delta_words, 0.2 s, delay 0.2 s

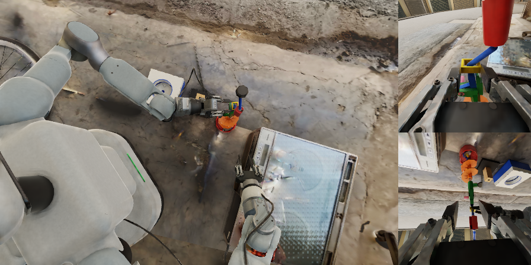R 169 836 -5, 0 71 70, -100 0 0, 39. L 140 887 204, 96 27 7, 5 10 -99, 33. Camera 1253, 0 99 11, 100 0 0

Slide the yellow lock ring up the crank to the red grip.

R right 0 tipaway 0 open 1 L up 14 away 32 tipnear 3 close 33
